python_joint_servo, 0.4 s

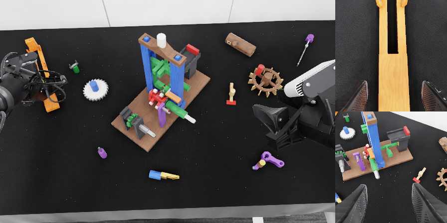R joints 27 49 -61 1 53 -2, 224 -177 296, 67 41 -61, 51 -86 -2, 48. L joints -2 104 -66 24 30 -42, 433 340 39, 44 19 -88, 38 -93 -1, 59. Camera 2 -3 704, 47 0 -88, -4 -100 -2
right.servo_j([0.480, 0.863, -1.064, 0.022, 0.931, -0.030])
right.gripper.move(0.048)
left.servo_j([-0.041, 1.820, -1.159, 0.417, 0.531, -0.726])
left.gripper.move(0.059)

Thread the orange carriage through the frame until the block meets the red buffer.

left.servo_j([-0.033, 1.869, -1.167, 0.436, 0.502, -0.754])
left.gripper.move(0.060)
